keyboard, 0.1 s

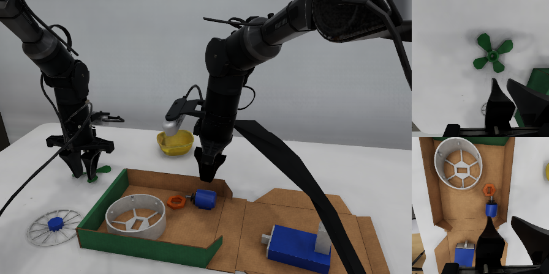R 5 340 547, -15 98 10, 20 -7 98, 43. L -264 398 620, 0 100 0, 98 0 -20, 26. Camera 435, 0 45 89, 100 0 0

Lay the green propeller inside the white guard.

L> a2 w12 z11
